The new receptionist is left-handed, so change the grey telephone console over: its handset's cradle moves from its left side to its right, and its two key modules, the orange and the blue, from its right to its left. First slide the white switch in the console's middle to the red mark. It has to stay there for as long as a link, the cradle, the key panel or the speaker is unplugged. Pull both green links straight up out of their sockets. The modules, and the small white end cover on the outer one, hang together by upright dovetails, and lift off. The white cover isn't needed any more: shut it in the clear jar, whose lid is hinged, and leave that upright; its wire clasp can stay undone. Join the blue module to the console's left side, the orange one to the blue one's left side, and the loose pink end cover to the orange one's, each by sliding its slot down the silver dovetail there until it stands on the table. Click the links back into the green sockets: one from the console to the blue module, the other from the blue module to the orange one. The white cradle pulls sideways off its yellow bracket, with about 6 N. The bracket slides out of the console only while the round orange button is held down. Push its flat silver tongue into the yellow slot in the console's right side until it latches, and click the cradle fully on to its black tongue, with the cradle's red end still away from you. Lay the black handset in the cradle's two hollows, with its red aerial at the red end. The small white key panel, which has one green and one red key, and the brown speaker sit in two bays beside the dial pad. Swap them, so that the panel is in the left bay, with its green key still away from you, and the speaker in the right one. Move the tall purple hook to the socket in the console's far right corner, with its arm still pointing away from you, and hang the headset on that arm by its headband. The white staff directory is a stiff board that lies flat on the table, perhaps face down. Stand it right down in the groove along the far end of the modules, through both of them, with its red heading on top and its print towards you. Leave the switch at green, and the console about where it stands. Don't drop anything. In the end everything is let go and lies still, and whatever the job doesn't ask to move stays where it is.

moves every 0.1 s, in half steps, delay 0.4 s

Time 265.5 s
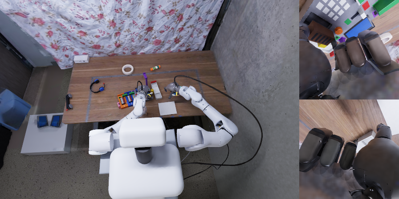C562 R535801425499600504528504404058e608733322 L491808429504600506465496594047e422765322

L493506496497500503490
L495506497495500505490
L498506500488500509490
L501506502482500514490
L505508505488500509490
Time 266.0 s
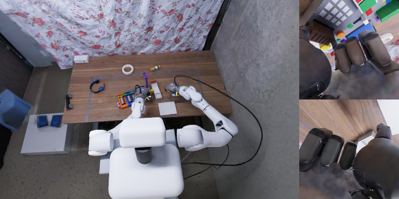C562 R535801425499600504528504404058e608733322 L490811428508599510465493594047e420766316

L503514505
L502512500
L500504500
hold
hold
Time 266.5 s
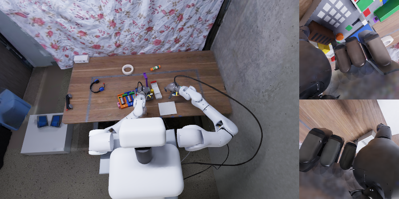C562 R535801425499600504528504404058e608733322 L490812428500600501465499594047e422765322

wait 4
L500502498500500500517
L500500500500500500517
L500500500500500500514
hold
hold
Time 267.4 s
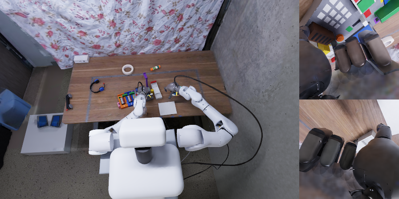C562 R535801425499600504528504404058e608733322 L490813428500600501465499594047e423765322

hold
L498474500
L498450501
L481438510506500501485
L463442516510500502485
L441466517512500503473
